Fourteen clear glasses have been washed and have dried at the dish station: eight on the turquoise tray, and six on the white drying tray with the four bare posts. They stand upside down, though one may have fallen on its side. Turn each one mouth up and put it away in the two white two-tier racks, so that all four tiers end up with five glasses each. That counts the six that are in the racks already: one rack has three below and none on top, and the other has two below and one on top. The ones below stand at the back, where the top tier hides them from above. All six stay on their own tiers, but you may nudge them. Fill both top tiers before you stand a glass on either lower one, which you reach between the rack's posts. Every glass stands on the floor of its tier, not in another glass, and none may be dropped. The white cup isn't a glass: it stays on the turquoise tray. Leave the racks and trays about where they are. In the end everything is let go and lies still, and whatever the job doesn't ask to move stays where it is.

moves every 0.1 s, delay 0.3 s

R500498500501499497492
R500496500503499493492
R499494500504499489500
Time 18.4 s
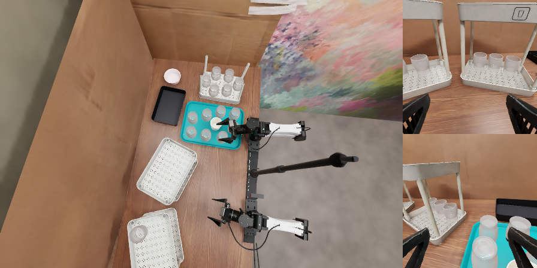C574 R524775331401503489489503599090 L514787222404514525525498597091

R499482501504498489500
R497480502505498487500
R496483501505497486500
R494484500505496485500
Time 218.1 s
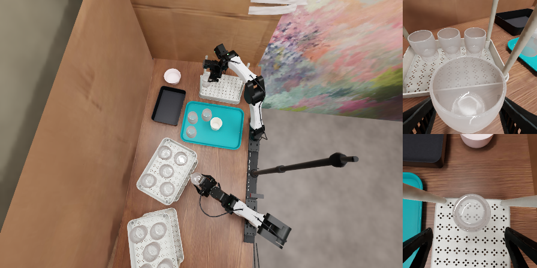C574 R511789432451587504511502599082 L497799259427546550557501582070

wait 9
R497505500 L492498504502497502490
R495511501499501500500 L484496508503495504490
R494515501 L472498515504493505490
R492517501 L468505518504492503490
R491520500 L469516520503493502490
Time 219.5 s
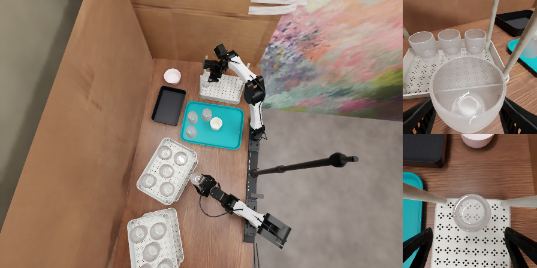C574 R511789432451587504510502599082 L495798259425544550556501583070

R491522499 L471521520502493501490
R491522499 L474529519501494500490
R490521498 L477533519501495499490
R489521497 L476533518500497498490
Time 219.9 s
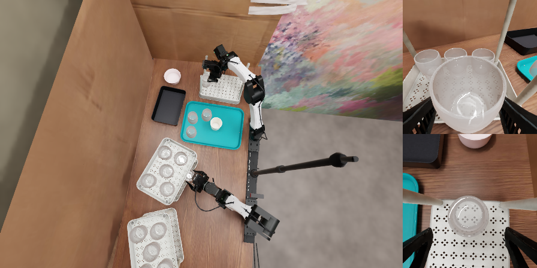C574 R510792433450586505511501599082 L483797265418535546549501587070

R488521497 L476532518
R488520497 L480520515
R488519498 L484511511499500498490
R491514498 L493506506
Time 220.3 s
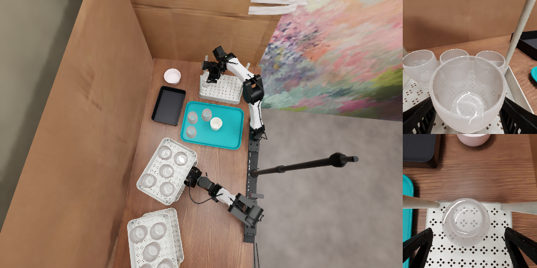C574 R509796434450586505511501599082 L473804271416533542545500589070

R493510498500501499500 L499509504
R494507499500500499485 L504514501
R495506497500500499485 L504515501498501498490
R495505497500500498493 L504514501
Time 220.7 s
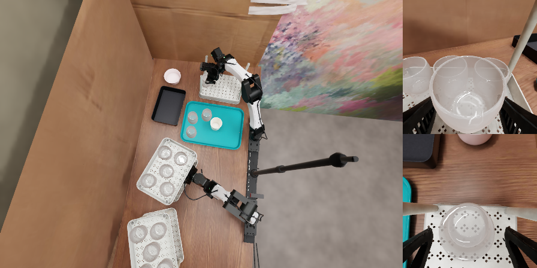C574 R507799434450586504511502599082 L468804275415532543545500589070

R495506497 L504514501
R495505497 L504514501
R496505498 L504513500
R498505500499501499474 L505521498498500498490
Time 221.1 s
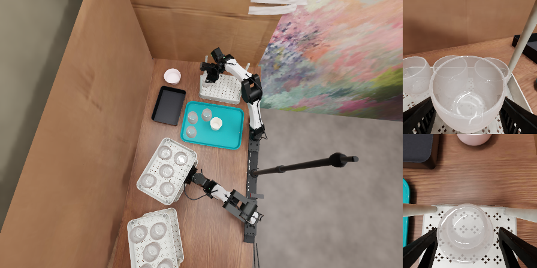C574 R507799434449586504511501599067 L468804275415532542545500589070

R500505501499501499474 L507528496498500497490
R500503501500501500483 L510536494497500496490
R500503501500501500483 L512539493497500495490
R501503500500500499483 L508532496498500497490
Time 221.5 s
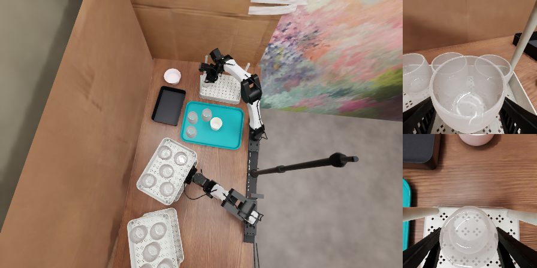C574 R506799433450587504511501599058 L467807275415532542545500589070

R501503500 L505525498
R501503500 L502514500
R501503500 L501505501500500499490
R501503500 L501505501499500499514
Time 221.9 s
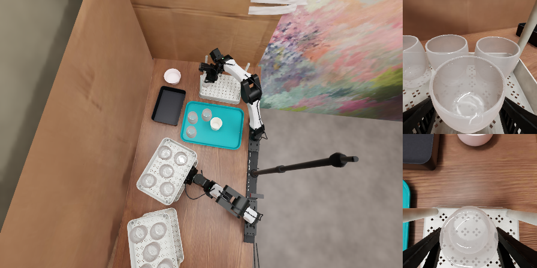C574 R505799433450587505512501599058 L468816274416534542545501589070

R501503500 L501505501499500499510
R501503500 L501505501499500499508
R501503500 L503508500
R500503500 L503509500
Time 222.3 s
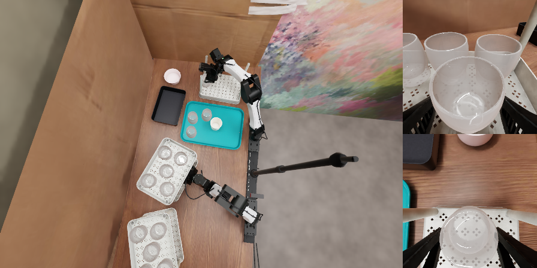C574 R505799433450587505512501599058 L468816275415533542545500589076

R500503499 L503509500
R499487501501500501490 L511501496
R498473503 L518491493500501500500
R497469504502500502490 L519489492
R502457506504501504490 L523480490502500501500
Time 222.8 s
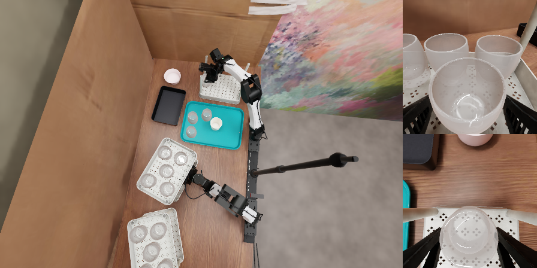C574 R505799433450587505512501599058 L468816275415533542544500590080

R507444507504502505490 L527474490504500502500
R508435508505503507490 L529474489505500501500
R510442500503505509490 L527475494509501500511
R517454486498507509490 L525476498513502498511
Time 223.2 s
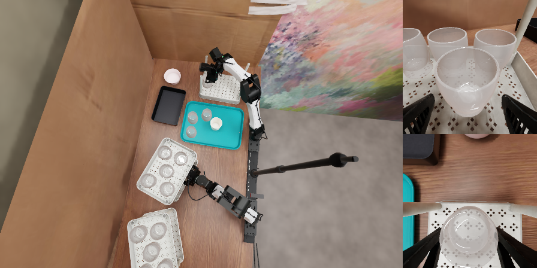C574 R508798431455589500512506599058 L474816272416535542545501589080

R522459472493509509490 L525478502515504497506
R514453463492509511490 L524479503516504496500
R504448460493509513490 L524480505516504496500
R498447456493509514490 L523481505516504496500
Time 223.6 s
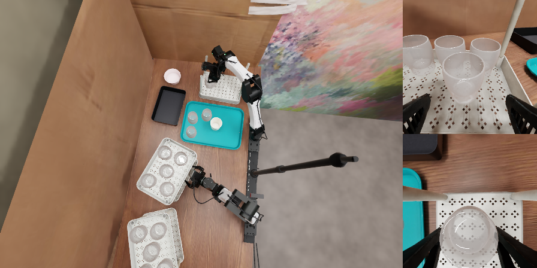C574 R513796429458591496517512598058 L481810270416531544545495589090

R496451464495508514490 L519485504513503497500
R492453462494509514490 L519485503512503496500
R487454458493509515490 L521485502513503496500
R485453453492509515490 L522482502514504496500
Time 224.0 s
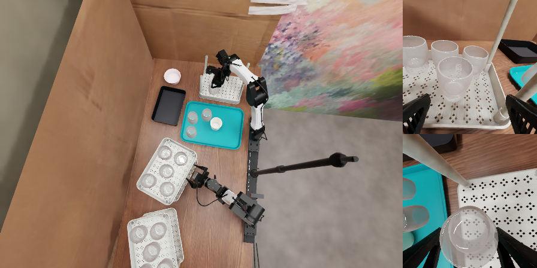C574 R518793418456589490525523594058 L486805271417527550546482587090

R485452461494508515490 L519486502512504496500
R485453462493508515490 L519486502512504496500
R485455459492509515490 L521484503514504496500
R484456453490509515490 L524483503515504496500
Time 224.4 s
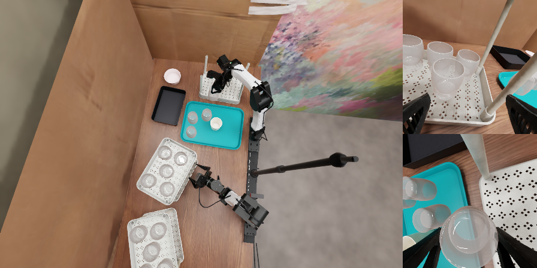C574 R517790406452586484532534589058 L490801272419524553546471584090

R486457463493507515490 L519487502512503496500
R486457463492507515490 L519487500511503496500
R487458460490507514490 L519486499512502496500
R486458451488506514490 L521483499514502496500
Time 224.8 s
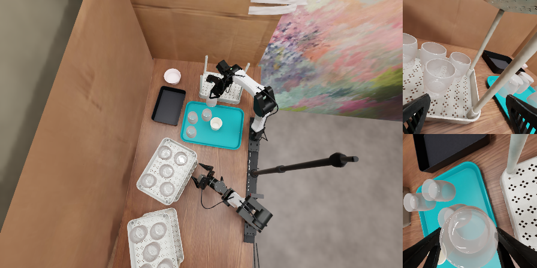C574 R515786395447583480536543583058 L494798273420519557547461579090

R487459462491505514490 L517487498511501497500
R488459462490505514490 L516488497511501496500
R489460459488505514490 L518487497512501496500
R489459450486505514490 L520484496514500496500
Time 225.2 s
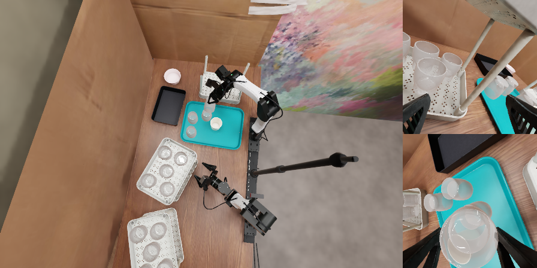C574 R512784384443579476539552576058 L499794275421515560547451573090

R491459460489504513490 L516488496511500497500
R492459460488504513490 L516488495511500496500
R493460457486504512490 L518487495512501496500
R494460449484503512490 L521483496514501496500
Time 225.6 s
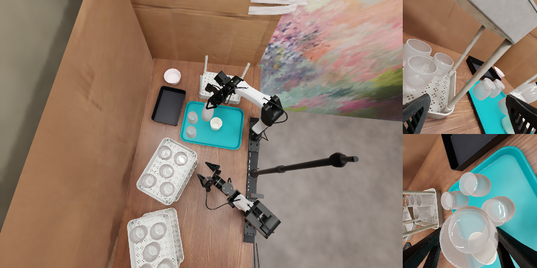C574 R510781373439574471541561568058 L503790276423510563547442567090

R495461461487502512490 L515490496510501496500
R497461461486502512490 L515490495511501496500
R498462457485501511490 L518488494512501496500
R499461451483500511490 L521486495514501496500
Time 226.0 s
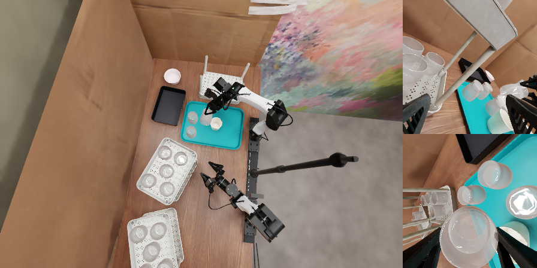C574 R508778362436568465541569560058 L508785276424505564546434559090

R500458449481500511490 L521483495515501495500
R502458448480500510490 L521484494515501494500
R505461452481499508490 L519486493514501495500
R507460452480499508490 L519488492514501494500
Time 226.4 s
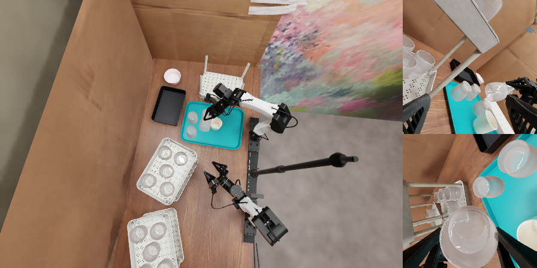C574 R506775352433562459540577551058 L512781277425498566545426550090

R508460452479498508490 L520488492515502494500
R510462457481498507490 L517487492514501495500
R512461456479497506490 L517487491514502494500
R513460455479496506490 L518487491515502493500
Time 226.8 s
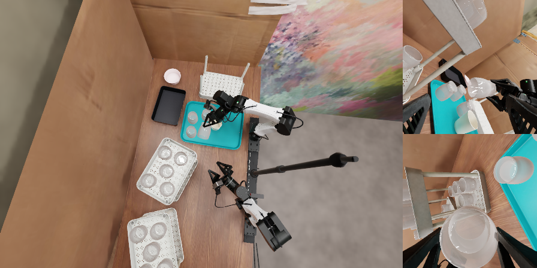C574 R505772339430553451537584539058 L519775278426491567543418537090

R514463461481496505490 L515490491513502494500
R516462462480496504490 L514492492513502493500
R515462462480497504490 L515491492514502493500
R515465468483497504490 L512492493512502495500
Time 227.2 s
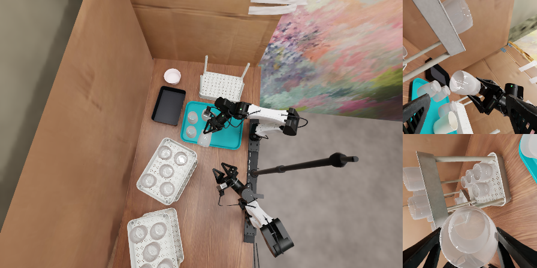C574 R506768327430543443535590525058 L524768278427483567541412522090

R516466472483497503490 L508493495510502494500
R515467476484498504490 L506494497509502494500
R516466476485497505490 L507491499510503495500
R515468481488498504490 L505491499509502496500
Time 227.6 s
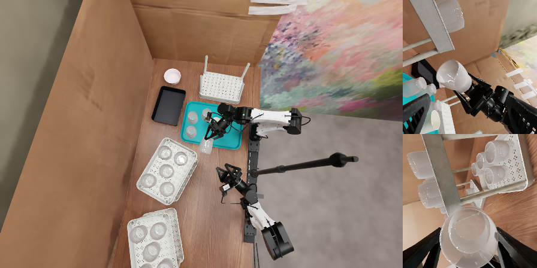C574 R507764317431533436534593511058 L528764278428478566537408509090

R515470485490498504490 L501490502506502497500
R514472488491498505490 L498491504504501498500
R514471489492498507490 L497490505504501499500
R514471490493498507490 L496492505503501499500
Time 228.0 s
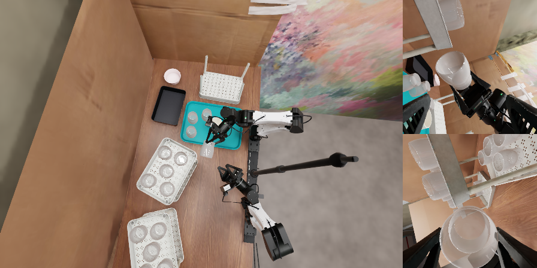C574 R509761310432526432535594500058 L530762278428477565533406502090

R514472490493497507490 L495494505
R514472490494497507490 L496493505
R514472491494497507490 L496494505
R514473493495498508490 L497496504
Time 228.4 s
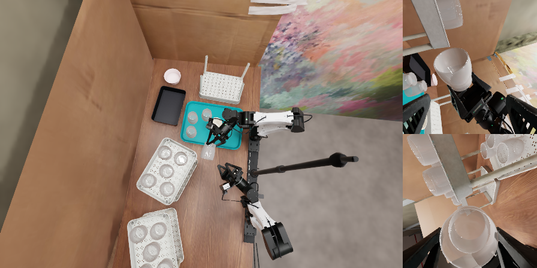C574 R510760308432522430536593494058 L529761280428476565531405500090

R513474495497498508490 L498497502
R512476496498498508490 L499497501
R511476497499498508490 L499497500
R511476498499499508490 L499496500
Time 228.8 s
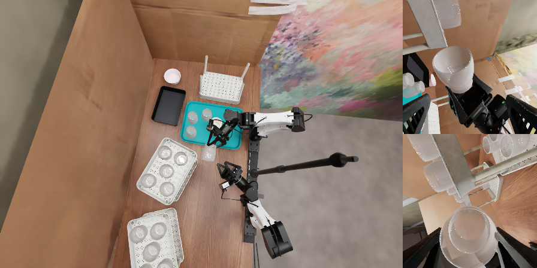C574 R510758306433519428536593491058 L528760281428476565531405499090

R511476498499499508490 L499497500
R509479498499499507490 L501496501
R506485498499498505490 L501496501
R502491498499499503490 L501497500
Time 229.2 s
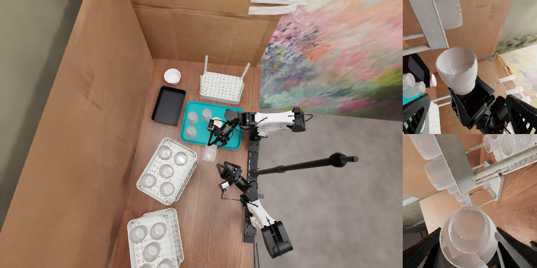C574 R511757305433518428535593490058 L527760281427476565531405500090

R502492498 L501497499
R501494499 L501498499
R501496500
R500497500
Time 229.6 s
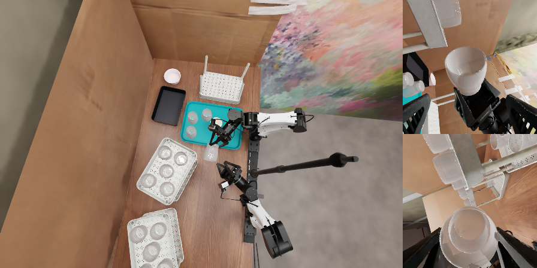C574 R513754305432514428531594489058 L528759282428476566531405499090

R500497500
R500497500
R500497500
R499497500
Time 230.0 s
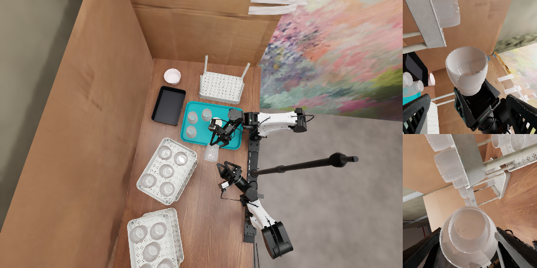C574 R513753305433514427531595489058 L528759281429475566531405498090

R499498500
R499498500
hold
hold
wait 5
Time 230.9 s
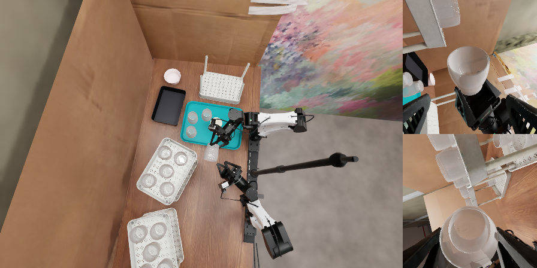C574 R513753305433513427530595489058 L528759281429475566531405498090

L492497505501501500500
L485494510503502500500
L479492518503503500500
L479494523501505500500
L480495526500505499500
L480496527499504499500
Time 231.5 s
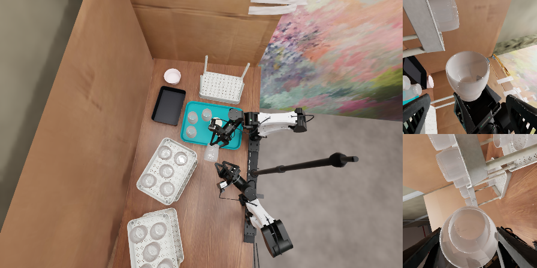C574 R513752305433513427530595489058 L524757282428474564531405497090

L482497525499504499500
L484498521499503499500
L491500513
L496502508
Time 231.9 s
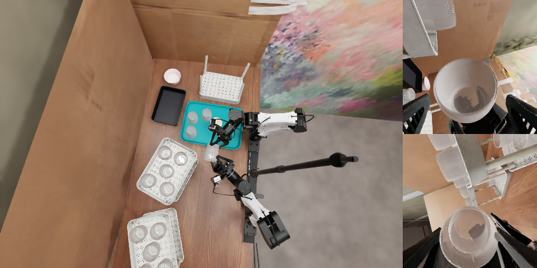C574 R513752305433513427530595489058 L517754289429473565531405495090

L498505505499502499487
L498504504499501499487
L498504504499501499493
L498504504
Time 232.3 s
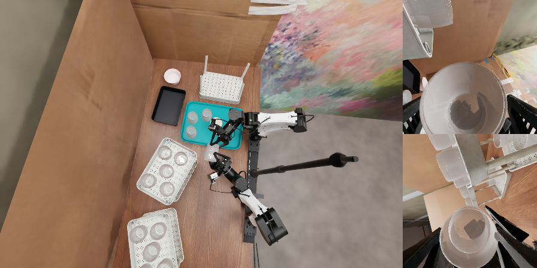C574 R513752305433513427530595489058 L514753292430473566531405495087

L498504503
L499503502
L499502501499500500475
L500501501500500500475
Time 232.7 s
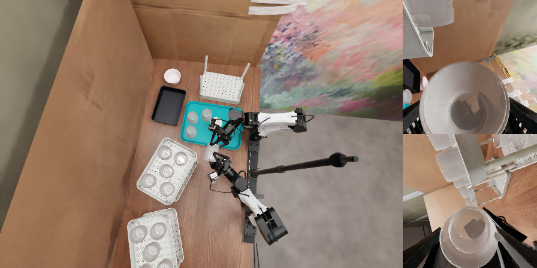C574 R513753305433513427530595489058 L514754293430474566531405495078

L500501501500500500484
L500501501500500500484
L500501500500500500484
R501499500500499500524
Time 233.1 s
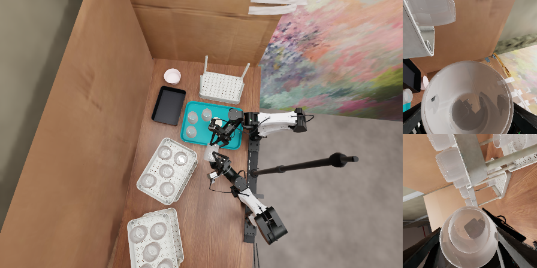C574 R513753305433513427530595489058 L514754293430474567530405495070

R501499500500499500524
R501500500500499500517
R501506500 L501496498
R501506500 L501496498
R501506501 L502496498
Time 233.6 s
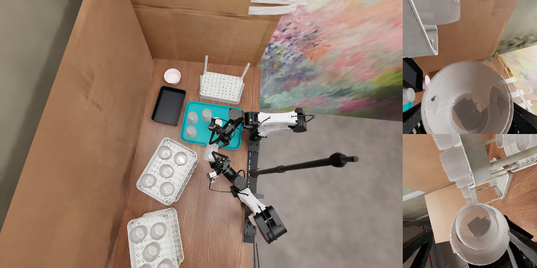C574 R513751305432512427529595489081 L514755294430475567530405496070

R508503508501500499500 L498500490500500500490
R515500515501499500500 L495504483
R519493523503500503500 L494513476492498502490
R522488524505499506500 L497518474486497503490
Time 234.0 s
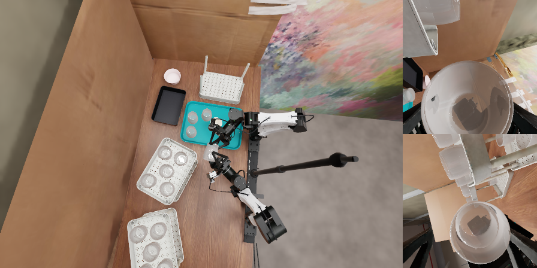C574 R513751305433512427529595489081 L513755294430475567530405496070

R508501517512498503500 L501519477483498505490
R494516510517498501500 L502517479482498507490
R487519506517499501500 L503512485486498507490
R484527510520501499500 L502515484484498507490
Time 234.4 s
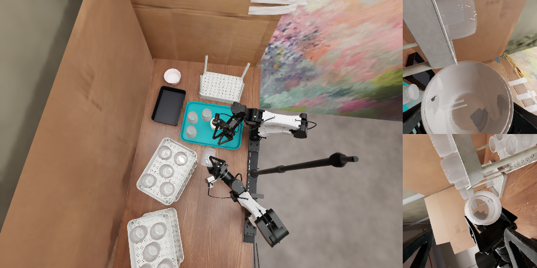C574 R518751312432516429532594490081 L510762287427484567529404508070

R484531513524501498500 L501519482481498506490
R484530517528499498500 L499524478478497506490
R484532520529498498500 L498523478478497508490
R485531525530497498500 L496522478477498508490
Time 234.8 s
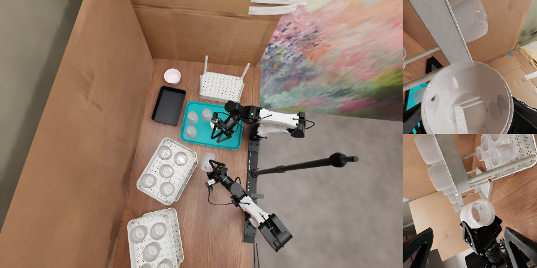C574 R516758315434530431538592504081 L510768281427493567532409525070

R488530529530497497500 L495525478476498507490
R490529536530496496500 L494524477476498507490
R491528542530496495500 L493522477477498508490
R492526547530495494500 L491522475476498507490
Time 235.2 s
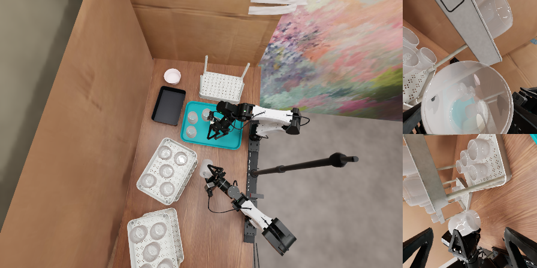C574 R512766320440552439545585527081 L508778273424508565532419548070

R495525548529494493500 L490522474476498507490
R497523549528492493500 L489519474476498507490
R500523550528492492500 L488516475476498507490
R501517538521493494500 L492509483483499506490
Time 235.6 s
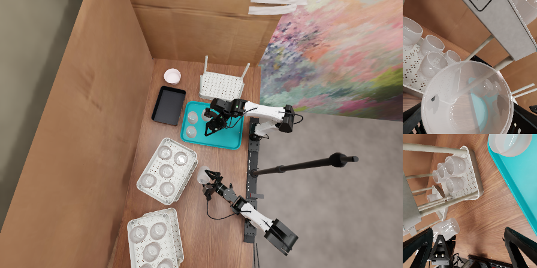C574 R510773331448571452551571549081 L504786265422522558533434568070

R503516538520493493500 L490505483483499506490
R504516542521493491500 L487507480482498505490
R504514537518494492500 L487504483485497505490
R506515540518493491500 L485501482484497506490
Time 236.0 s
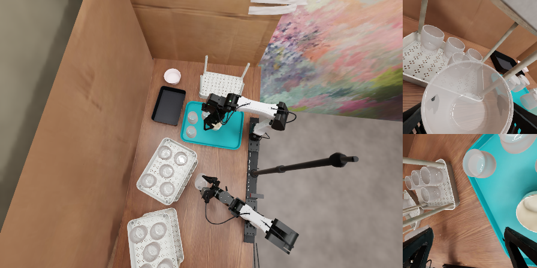C574 R509778342456583466551554567081 L501793257420531551532452581070

R507515543520492490500 L484505478480495505490
R506513537517494491500 L485502480483495505490
R508515537518493489500 L486501480482496505490
R510515539518492488500 L487502480482496505490
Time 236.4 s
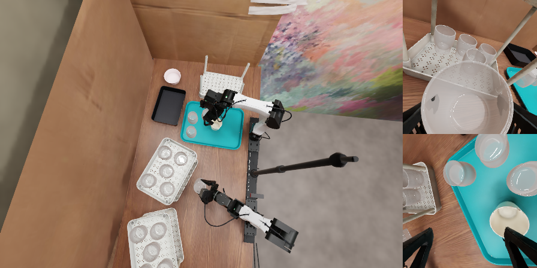C574 R509781352464591477549539578081 L499797251419539544532466589070

R508514533515494490500 L488500483485496505490
R508516530514494490500 L487499486486497504490
R507516527514494490500 L487499488486498503490
R505517527513495491500 L486498489487498503490
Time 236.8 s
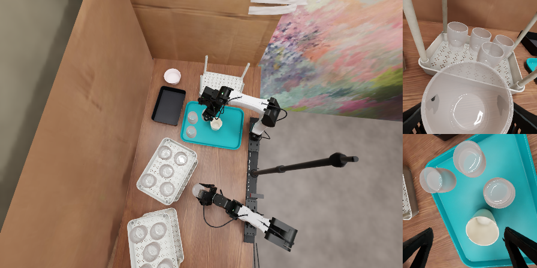C574 R509784362472596490545523586081 L497800245418545535530482594070

R504515525511496492500 L486496490489498504490
R504514519508498494500 L485494494492498504490
R503514514506499495500 L484493496494498503490
R503514510504500496500 L484491499496498503490
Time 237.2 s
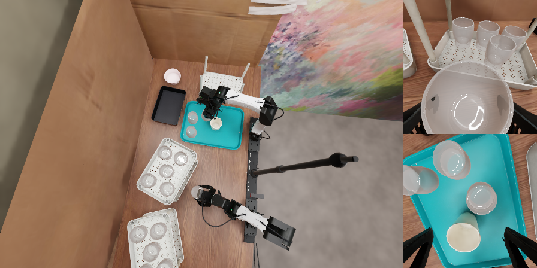C574 R510788368479598499540510591081 L496802242418549530531494595070

R505517507502501495500 L484489499498498504490
R506519505501501494500 L485491499498498503490
R508522504500501494500 L485491499498498503490
R509521503500501494500 L485489500499498503490
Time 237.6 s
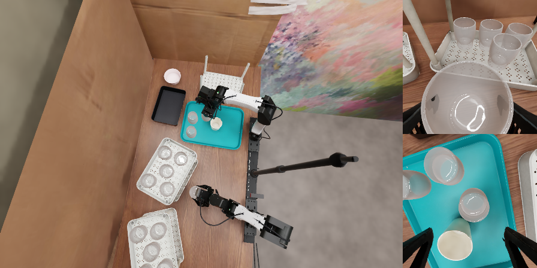C574 R508789371479598504538505592081 L493803242418549528532498595070

R511519502500501493500 L488489499499498504490
R512517502500501493500 L490491498499498503490
R511516502500501494500 L492492498499498503490
R511515502500501494500 L492492498499498503490
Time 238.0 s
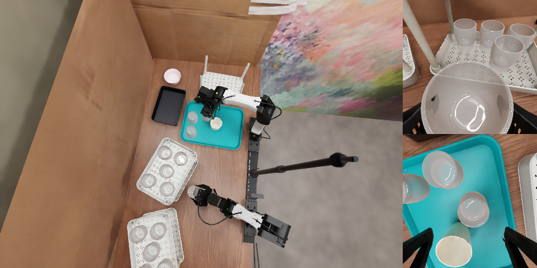C574 R507790371478598504538504592081 L491802243418550528531499595070

R512515502500502494500 L492491498499498503490
R510512502500501495500 L492491498500498503490
R506507502500501497500 L493492498500498503490
R503503502 L496496498
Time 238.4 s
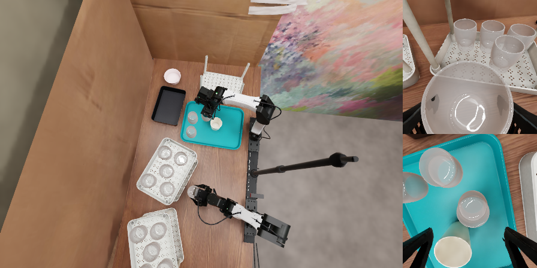C574 R508792371480598504538504592081 L490802243418550528532500595070

R501501501 L498498498
hold
hold
hold
